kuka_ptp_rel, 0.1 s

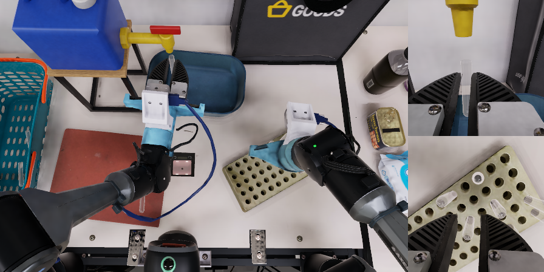R joints 23 80 -48 -6 54 35, 246 -200 218, 19 -1 -98, -10 -99 -1, 25. L joints -49 110 -46 -44 -65 21, 427 46 300, 99 -14 -3, -14 -99 -1, 9. Camera 112 -23 849, 28 0 -96, 0 -100 0

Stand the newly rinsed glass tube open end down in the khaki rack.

R: PTP_REL {A1 0.73, A2 -1.81, A3 -0.70, A4 -0.14, A5 1.31, A6 -0.52}
R: GRIP(30.3)
L: GRIP(0.0)
